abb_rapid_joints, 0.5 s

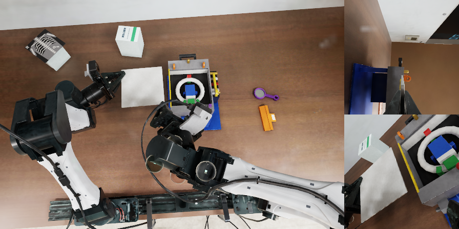R joints 66 81 50 -16 49 85, 260 17 204, 88 10 -47, -27 -72 -64, 93. L joints 13 129 47 79 70 -88, 442 187 117, 55 -84 0, 2 1 100, 3. Camera 61 30 791, 31 -1 -95, -7 -100 -1
T_ROB_R: MoveAbsJ [66.0,80.5,50.1,-16.5,49.5,85.1], vmax, fine, tool0;
T_ROB_R: g_MoveTo 92.7;
T_ROB_L: MoveAbsJ [12.8,128.8,47.3,78.7,69.6,-88.1], vmax, fine, tool0;
T_ROB_L: g_MoveTo 2.8;

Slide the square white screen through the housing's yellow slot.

T_ROB_R: MoveAbsJ [66.0,80.6,50.1,-16.4,49.5,85.1], vmax, fine, tool0;
T_ROB_L: MoveAbsJ [10.6,129.8,46.6,81.8,69.1,-88.5], vmax, fine, tool0;
T_ROB_L: g_MoveTo 0.0;
